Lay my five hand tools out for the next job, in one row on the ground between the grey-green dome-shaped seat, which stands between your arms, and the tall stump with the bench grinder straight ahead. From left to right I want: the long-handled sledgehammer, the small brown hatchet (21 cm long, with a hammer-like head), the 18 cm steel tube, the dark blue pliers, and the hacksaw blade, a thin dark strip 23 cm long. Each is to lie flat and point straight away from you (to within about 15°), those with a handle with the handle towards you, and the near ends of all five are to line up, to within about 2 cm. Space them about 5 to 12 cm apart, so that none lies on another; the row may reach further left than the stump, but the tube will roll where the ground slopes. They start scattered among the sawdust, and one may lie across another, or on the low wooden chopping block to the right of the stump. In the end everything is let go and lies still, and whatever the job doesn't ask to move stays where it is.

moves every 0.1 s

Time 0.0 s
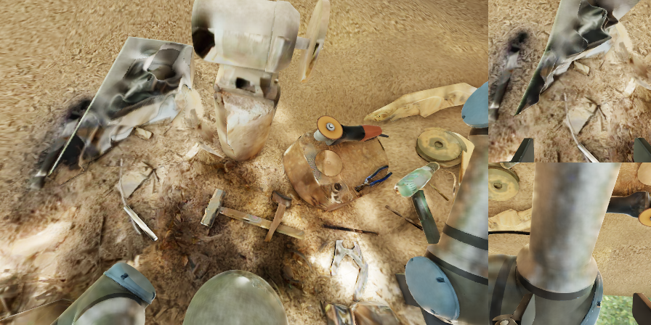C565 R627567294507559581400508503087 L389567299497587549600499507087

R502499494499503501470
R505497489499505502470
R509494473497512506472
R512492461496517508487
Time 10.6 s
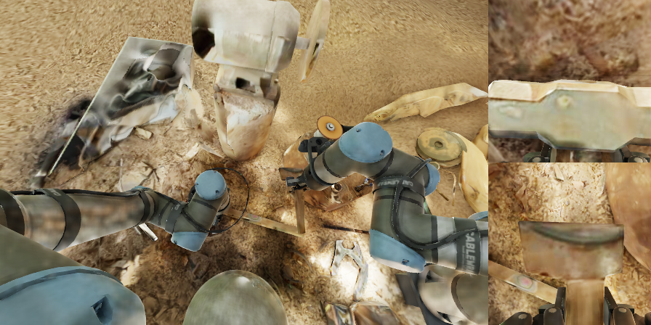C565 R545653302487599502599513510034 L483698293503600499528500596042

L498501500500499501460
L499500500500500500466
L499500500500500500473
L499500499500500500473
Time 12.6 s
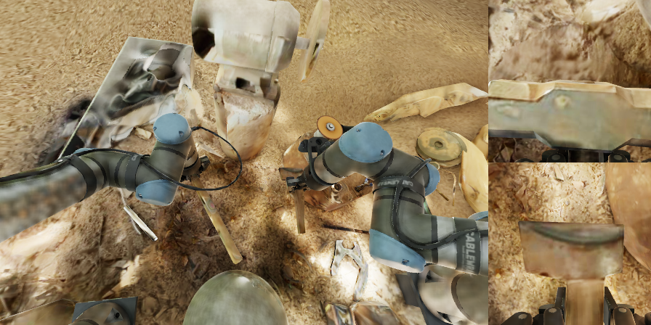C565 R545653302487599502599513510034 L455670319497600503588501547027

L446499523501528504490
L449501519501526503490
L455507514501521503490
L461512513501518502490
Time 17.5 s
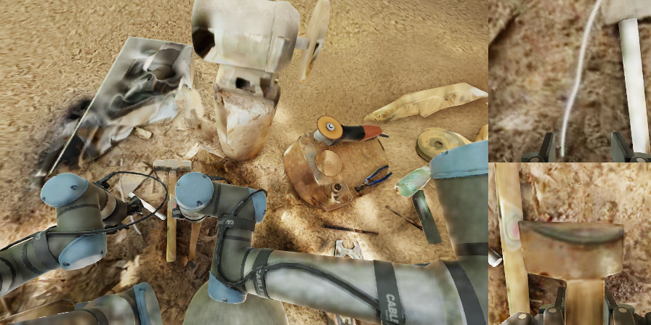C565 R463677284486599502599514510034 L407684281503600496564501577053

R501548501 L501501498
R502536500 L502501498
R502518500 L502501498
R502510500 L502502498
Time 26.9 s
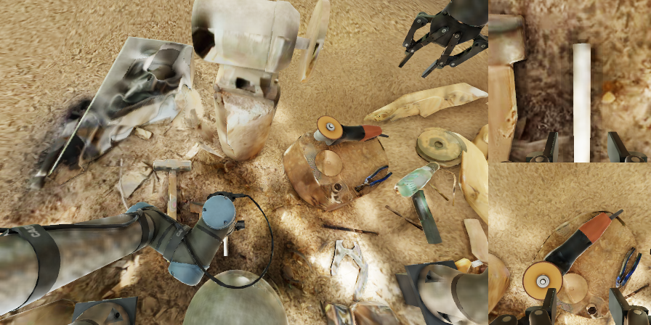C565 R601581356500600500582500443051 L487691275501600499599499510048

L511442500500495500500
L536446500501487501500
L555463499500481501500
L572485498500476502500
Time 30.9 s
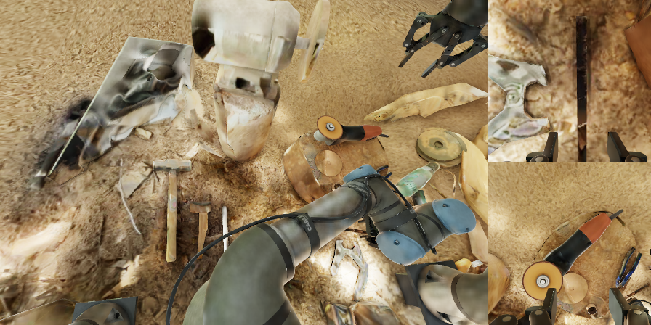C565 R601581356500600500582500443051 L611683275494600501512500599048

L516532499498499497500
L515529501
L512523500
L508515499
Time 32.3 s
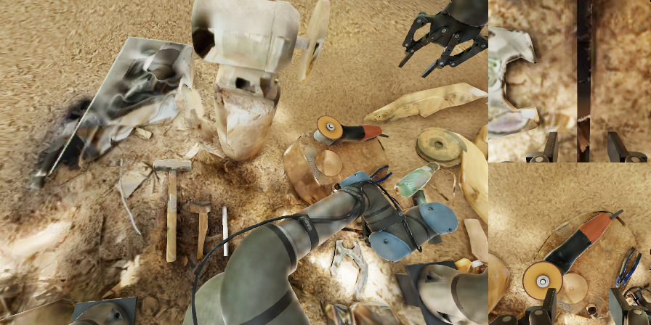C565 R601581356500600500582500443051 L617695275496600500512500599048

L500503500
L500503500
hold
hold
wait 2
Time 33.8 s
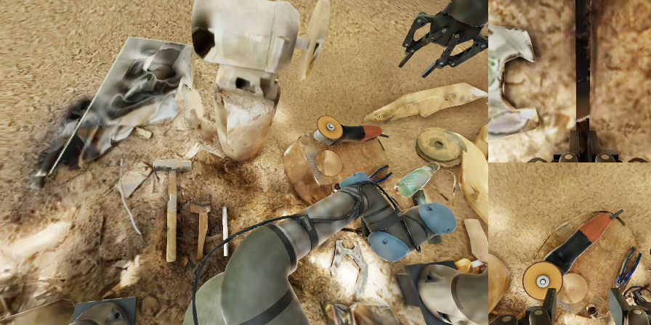C565 R601581356500600500582500443051 L617696275496600500512500599011

hold
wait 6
L500488500
L500476500
L496452501
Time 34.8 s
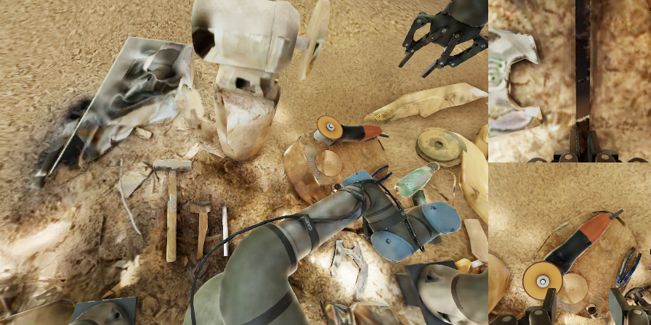C565 R601581356500600500582500443051 L616692275495600500512501599011

L493435502
L468441502
L447458503
L427481503500505500490
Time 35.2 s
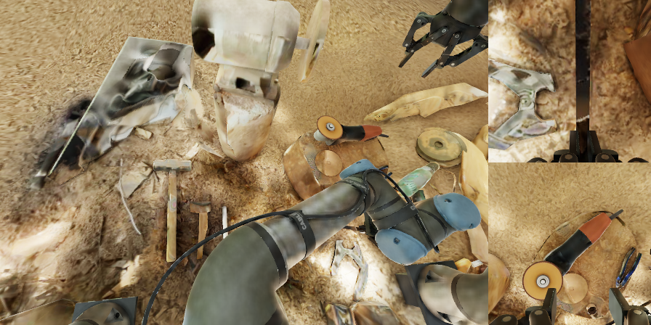C565 R601581356500600500582500443051 L603674275495600500512501599011

L426489504500509499490
L424496504498525498490
L425497503497538497490
L425497503497547496490
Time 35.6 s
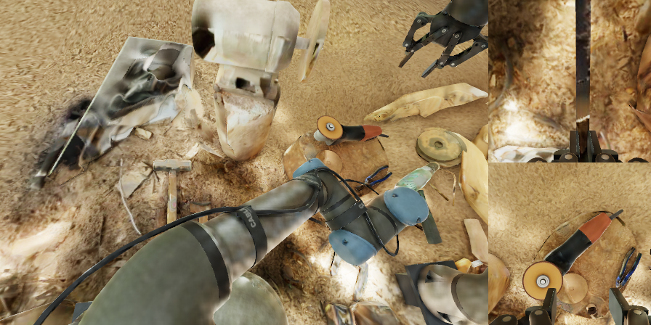C565 R601581356500600500582500443051 L576673276497600498545503589011

L424497503498547496490
L424497503499547496490
L424497503499547496490
L427501503499545495490
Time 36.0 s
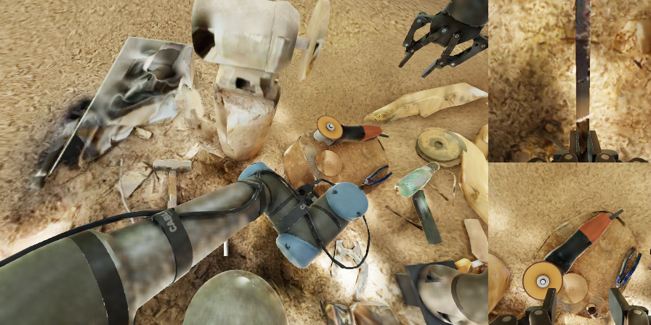C565 R601581356500600500582500443051 L548673276501600497587501549011

L430504503499543495490
L448518503500533496490
L463528502501524497490
L483531502500511498490
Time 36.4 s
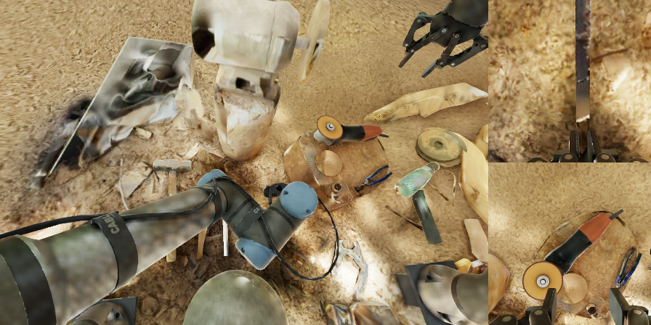C565 R601581356500600500582500443051 L531678277504600496599497513011

L492527500500505499490
L500515501
L500507500
hold
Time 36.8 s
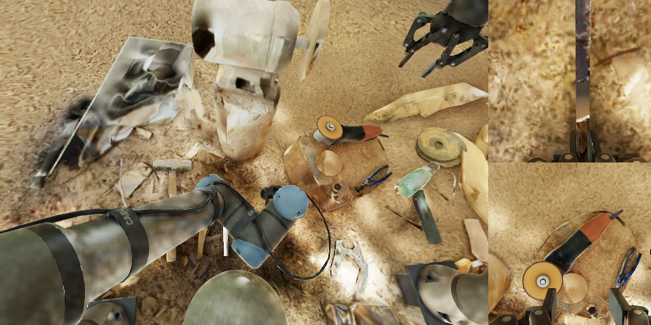C565 R601581356500600500582500443051 L529685277504600495600496509011

hold
L499507500
L499516500
L498522500
L498522501
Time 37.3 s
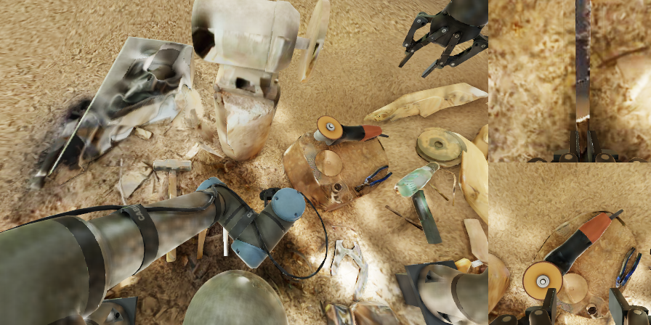C565 R601581356500600500582500443051 L529690277504600495600496509011

L498517501
L499514501
L499507501
L499503501
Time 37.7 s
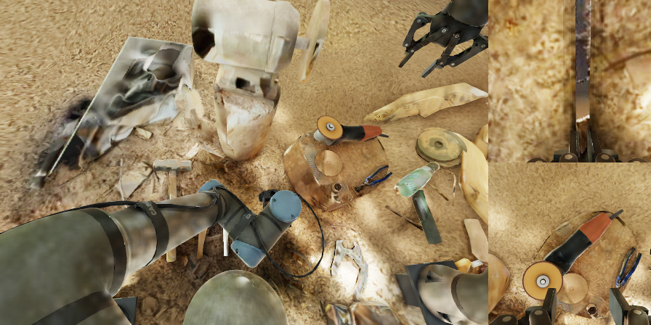C565 R601581356500600500582500443051 L528695277504600495600496509011

hold
hold
hold
L500500500500499500540
L500500500500499500540
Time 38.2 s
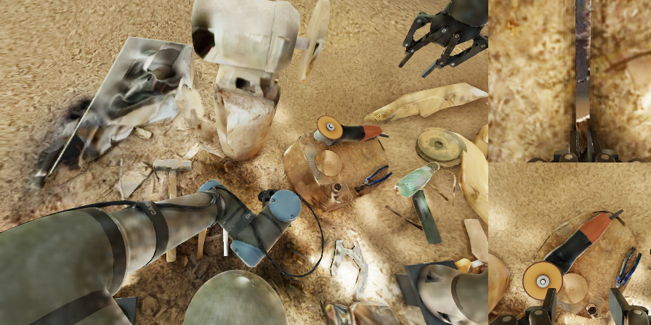C565 R601581356500600500582500443051 L528695277504600495599496509017

L501500500500500500540
L501500500500500500535
L500488501500500500521
L499477501500500500508
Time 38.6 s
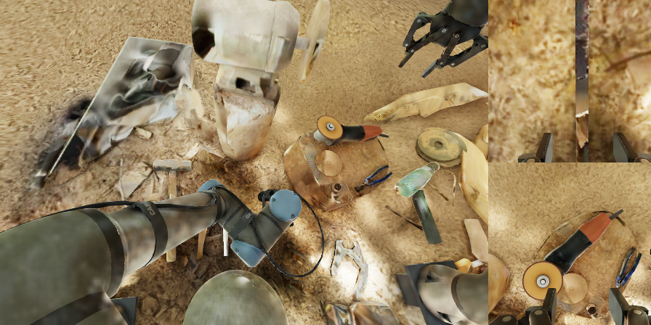C565 R601581356500600500582500443051 L528693277504600495599497510058

L499453503500497500500
L499439504501493500500
L498427505502481499500
L498426504502471499500
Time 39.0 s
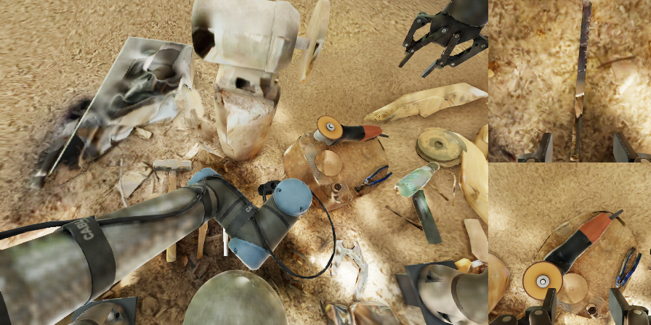C565 R601581356500600500582500443051 L527671278505600497597496524058

L506427507502464498500
L515429510502463497500
L538450517502462496500
L556468522501462496500
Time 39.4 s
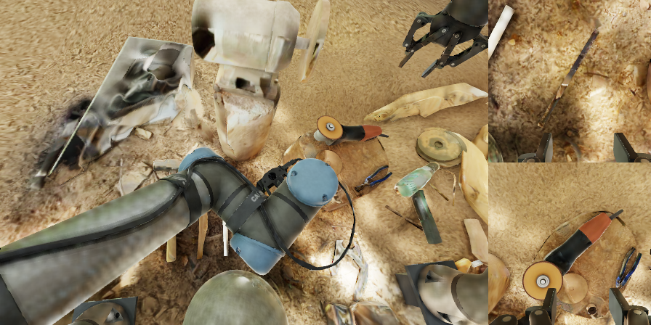C565 R601581356500600500582500443051 L535649283509600503575492565058

L570489525500462496500
L571496525500463496500
L571501524500462495500
L572501525500463494500
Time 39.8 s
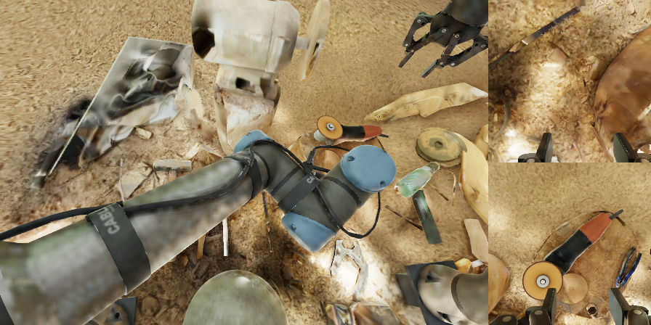C565 R601581356500600500582500443051 L561647292512599508536488593058

L571501525500462493500
L572501526499463493500
L571501525499463493500
L572501525498463493500
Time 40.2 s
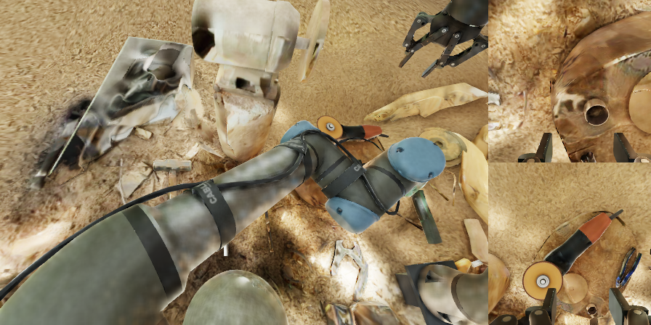C565 R601581356500600500582500443051 L586647302516598514489488599058

L569502523498465492500
L569502524498467492500
L560507520498477494500
L554511518499485497500
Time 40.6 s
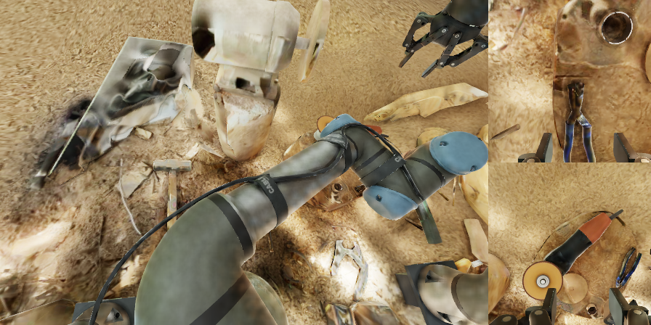C565 R601581356500600500582500443051 L610648311518597518453493588058

L532518510499495499500
L517521505
L502516499
L501508500
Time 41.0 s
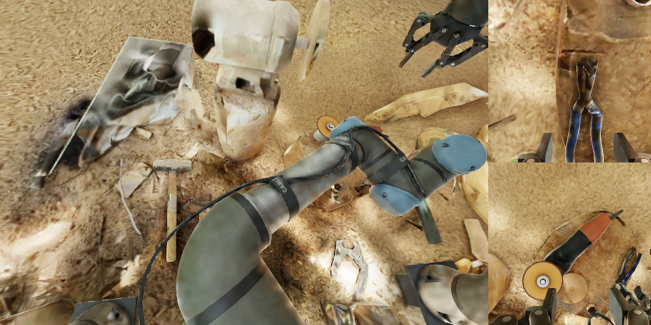C565 R601581356500600500582500443051 L616653313518597518450493587058

L501502499
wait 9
L500509503
L500517505501502500500
L500519507
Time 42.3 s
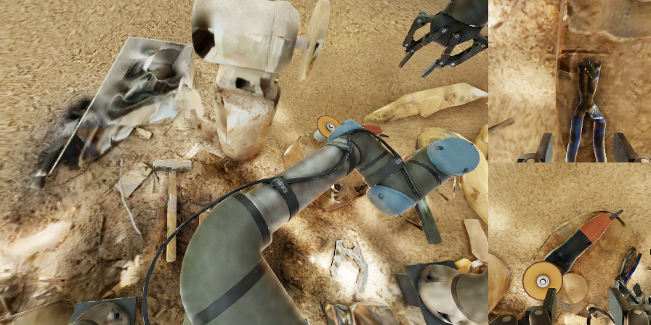C565 R601581356500600500582500443051 L616657314519597518451493587058

L499516506
L499509504
L500504503
L499501502
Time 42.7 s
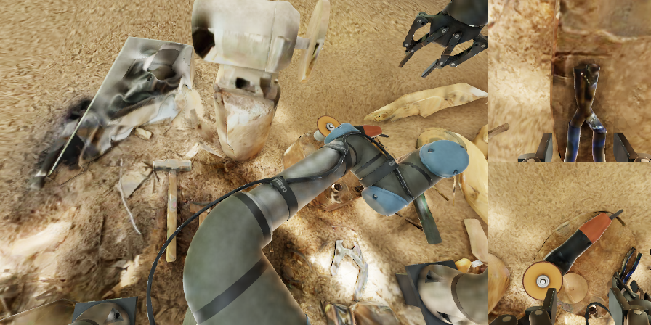C565 R601581356500600500582500443051 L616660314519597518452493587058

L499500502
hold
L499499502
hold
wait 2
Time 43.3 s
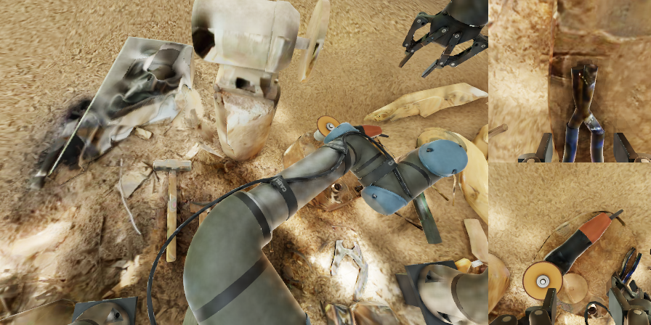C565 R601581356500600500582500443051 L616660315519597518452493587058

hold
hold
L500499500500500500460
L500499500500500500460
L500499500500500500460
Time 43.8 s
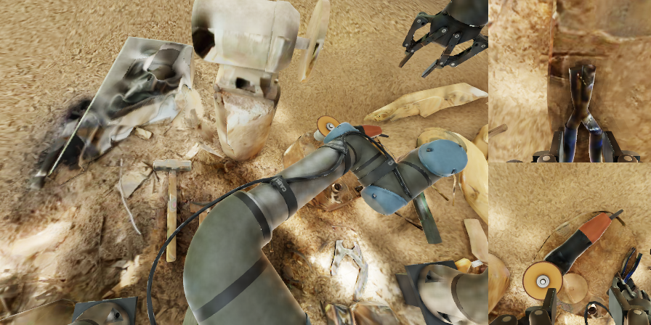C565 R601581356500600500582500443051 L616660315519597518452493587039

L500499500500500500461
L500499500500500500462
L500499500500500500462
L498489498500500500462
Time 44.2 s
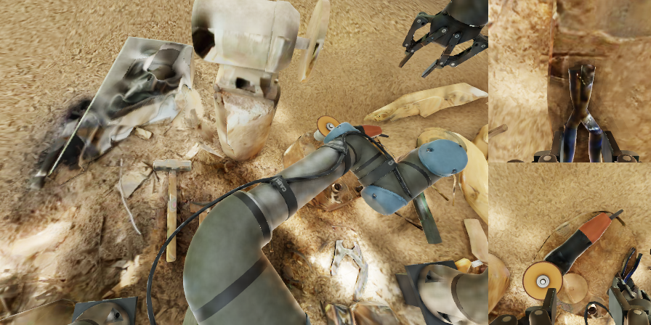C565 R601581356500600500582500443051 L616660315518597518452493587038

L496479496
L485461490500502500490
L476451485500504501490
L456458480499513503490
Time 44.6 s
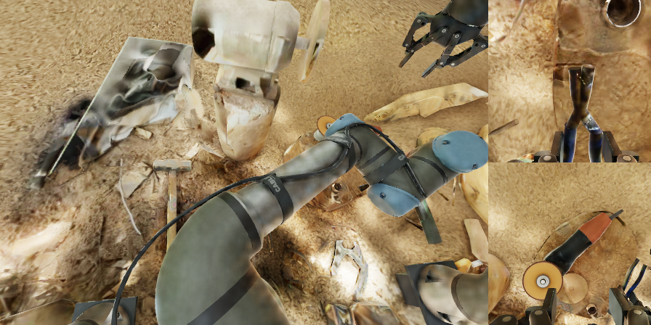C565 R601581356500600500582500443051 L610646311518597517455492589038

L444472479498520504490
L433489478498528505490
L433494478498530504490
L431500478498531504490
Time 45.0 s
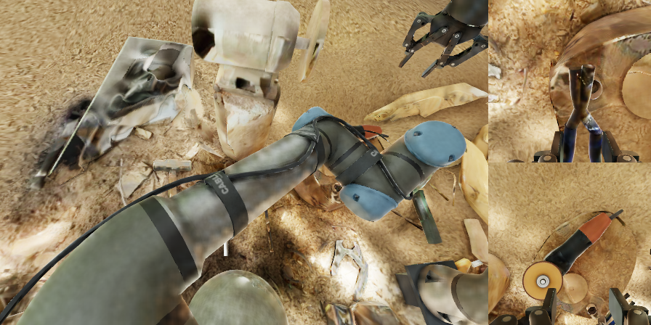C565 R601581356500600500582500443051 L586641303517598509488493599038

L431500478497531503490
L431500478497531502490
L431500478497531502490
L430500477498531501490
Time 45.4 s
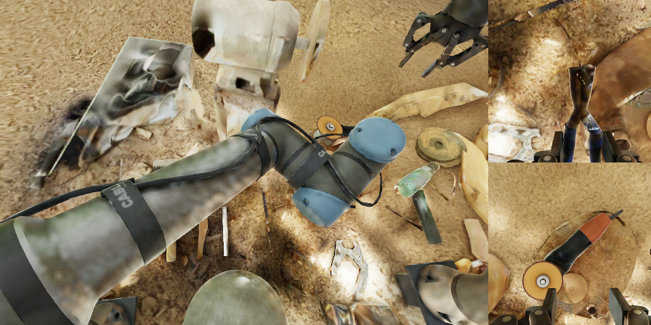C565 R601581356500600500582500443051 L561641295516599499527497596038

L430501478497532500490
L430501478497532499490
L430501478497531499490
L431500477497531498490
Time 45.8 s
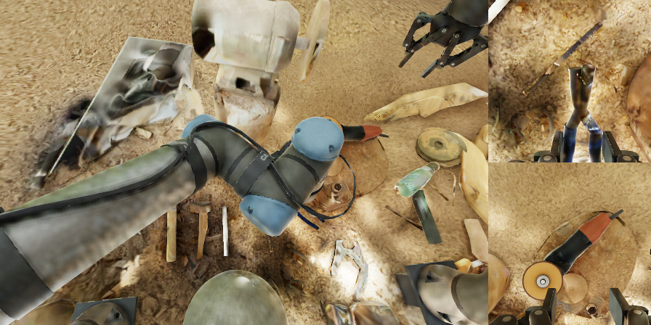C565 R601581356500600500582500443051 L536641286514598490562499578038

L431500478496531497490
L435512479496531496490
L438524480496531496490
L458547486496531495490
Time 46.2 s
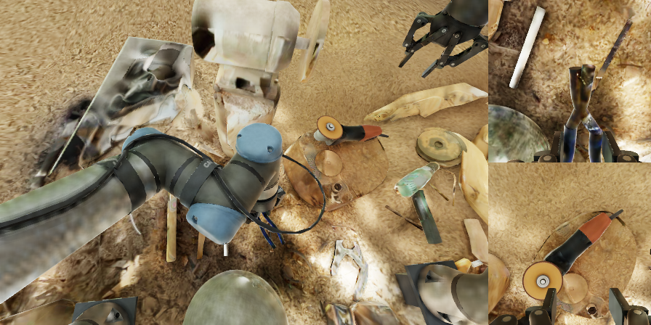C565 R601581356500600500582500443051 L513646279512597479588499548038

L476560492496531494490
L494572497496528493490
L497572497496526494490
L499566498497517496490
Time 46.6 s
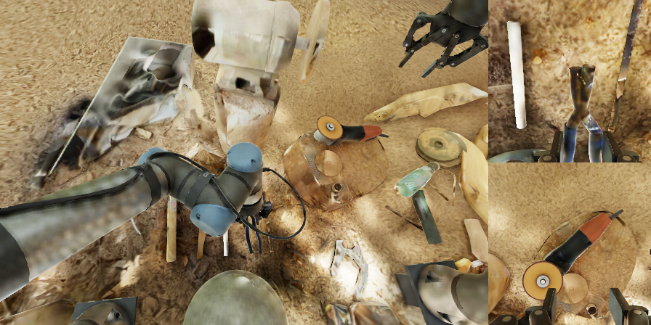C565 R601581356500600500582500443051 L509670278511595471599493515038

L500558498499510498490
L500542499499503499490
L500531499
L500515499
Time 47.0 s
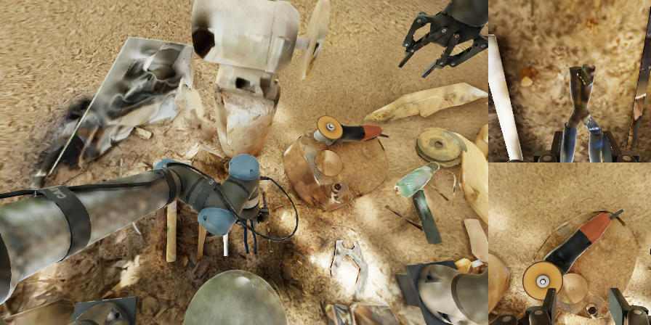C565 R601581356500600500582500443051 L509685278511595469599491510038

L500507499
hold
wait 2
L499509499
L499518499
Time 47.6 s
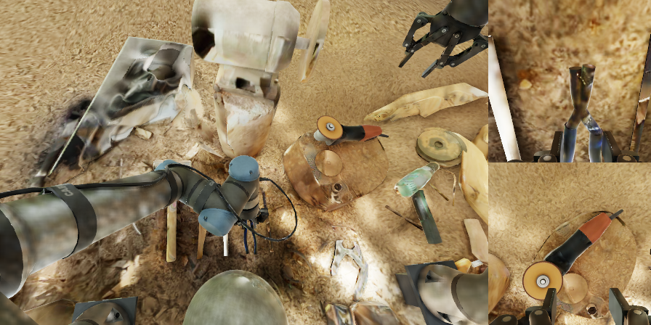C565 R601581356500600500582500443051 L509687277511595469599491510038

L499523500
L499523500
L499518500
L499514500
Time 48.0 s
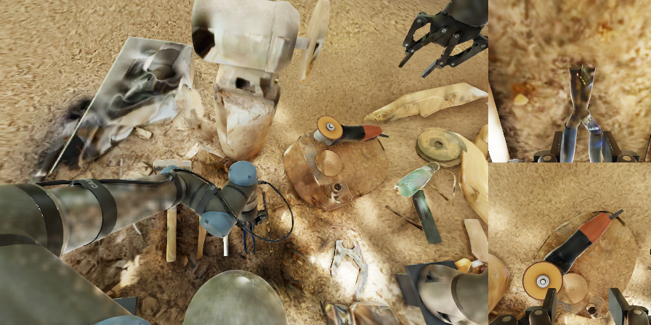C565 R601581356500600500582500443051 L508694277511594469599491510038

L499507500
L499503500
hold
hold
hold
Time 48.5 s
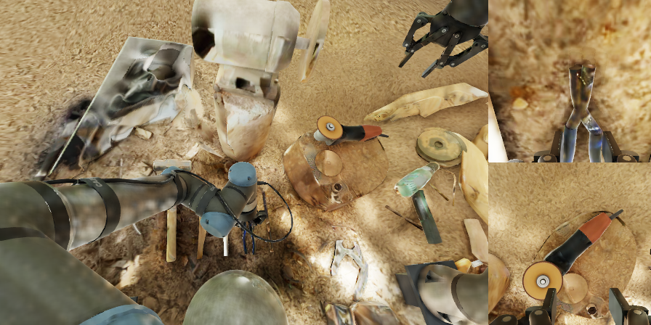C565 R601581356500600500582500443051 L508696277511594469599491510038

L500501500501500500517
L500501500501500500517
L500500500500500500517
L500500500500500500511
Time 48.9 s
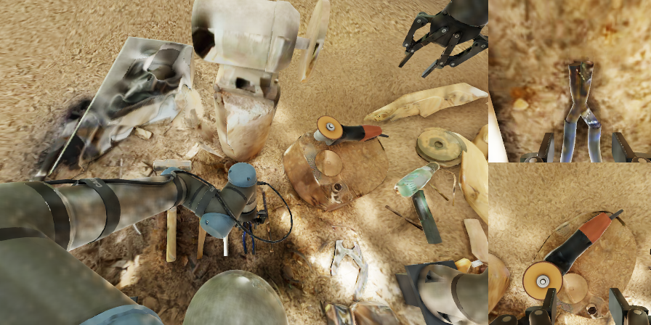C565 R601581356500600500582500443051 L508696277511595470599491510055

L499488503
L498477508
L489456515
L482444521
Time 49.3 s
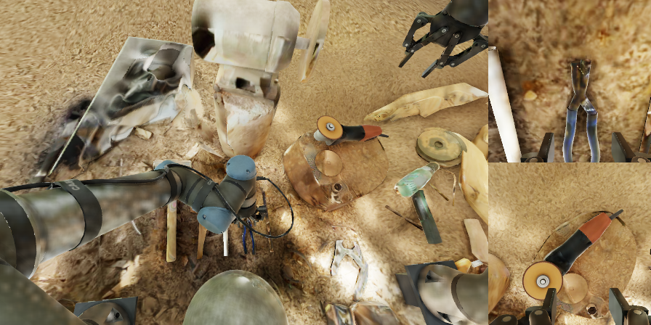C565 R601581356500600500582500443051 L506686280511595469599492510055

L463441523
L451449521
L436463518
L432472515
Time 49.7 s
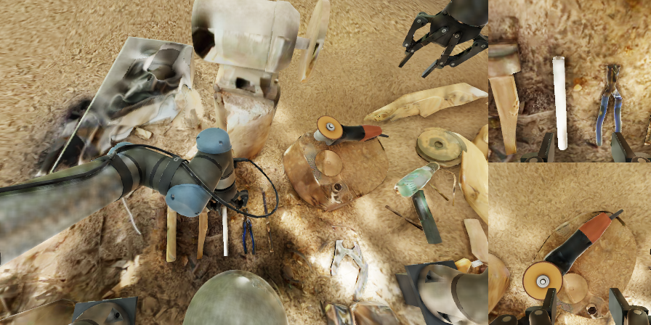C565 R601581356500600500582500443051 L487669288511595470599491510055

L427480513
L426481512
L425483512
L426483512
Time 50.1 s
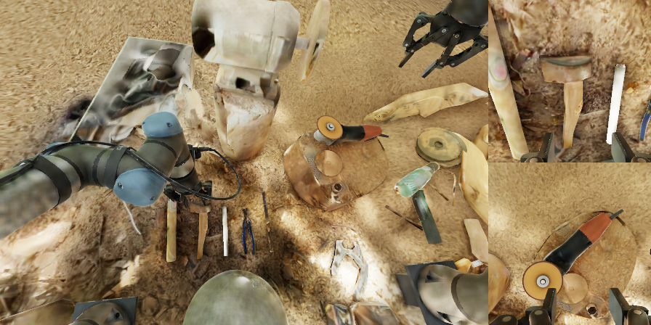C565 R601581356500600500582500443051 L461662292511595470599491510055

L426483512
L426482512
L425483512
L425483512
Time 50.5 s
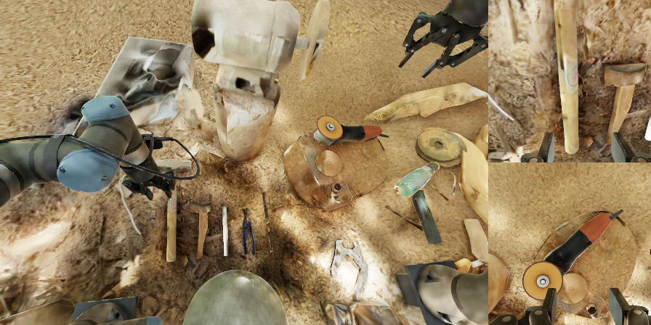C565 R601581356500600500582500443051 L434656296511595470599491510055

L432484512
L439485510
L457489508
L469492505
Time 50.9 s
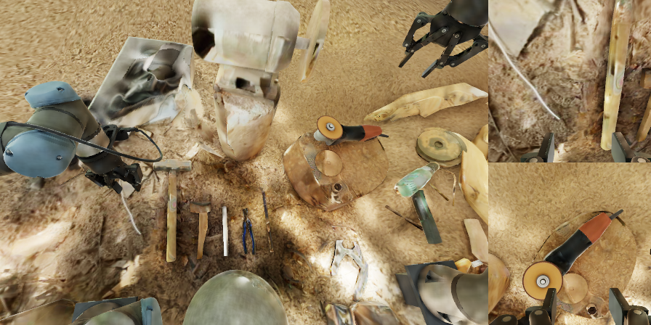C565 R601581356500600500582500443051 L413651299511595470599491510055

L486497503
L494499501
hold
hold
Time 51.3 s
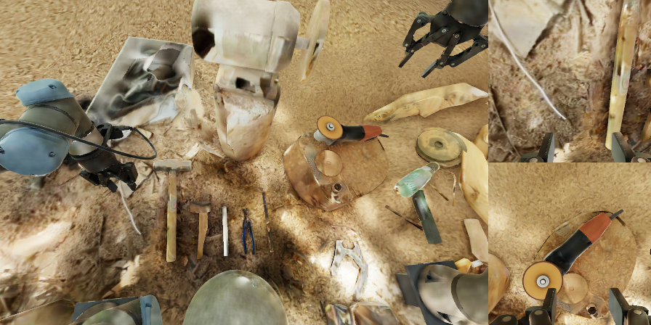C565 R601581356500600500582500443051 L411651299511595470599491510055

hold
hold
hold
hold
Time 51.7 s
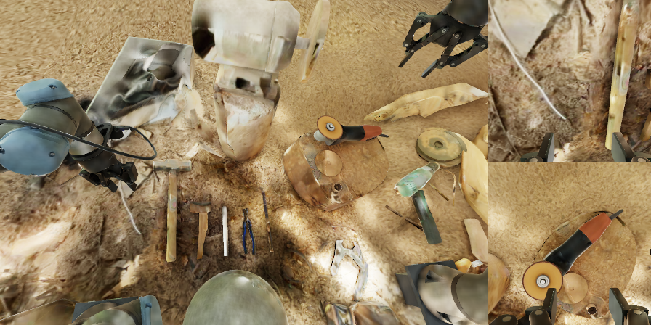C565 R601581356500600500582500443051 L411651299511595470599491510055

hold
hold
hold
hold
